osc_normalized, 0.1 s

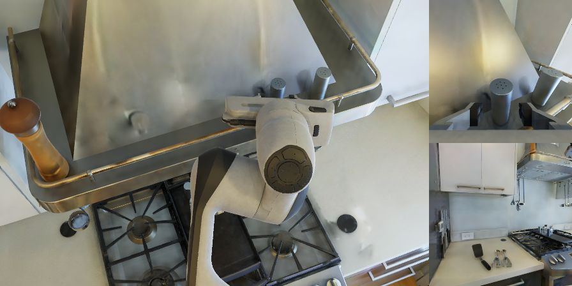R 469 -294 867, 78 -34 -52, -40 -92 1, 49. Camera -1 -2 1566, 50 -17 -85, -33 -94 -1

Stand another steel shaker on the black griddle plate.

[0.000, 0.000, 0.000, 0.000, 0.000, 0.000, -0.31]
